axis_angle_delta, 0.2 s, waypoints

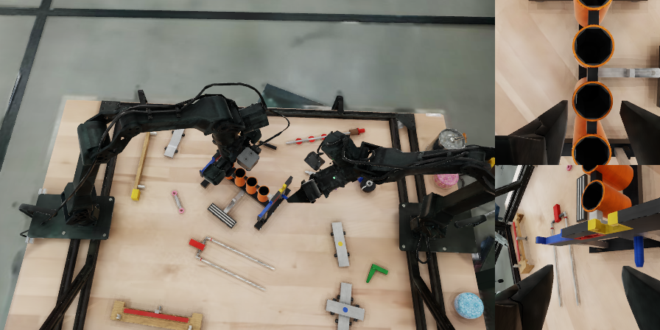R 41 -99 132, -26 77 -59, 53 -40 -75, 47. L 120 51 117, -17 -21 -96, -80 60 1, 37. Camera -305 29 1070, 42 0 -91, 3 -100 2

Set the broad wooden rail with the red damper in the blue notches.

right position: 0.0 0.0 0.0; rotation: -0.37 -0.29 -0.88 0.1
left position: -3.9 -0.2 1.7; rotation: 0.70 0.41 0.59 4.4; gripper: 3.6
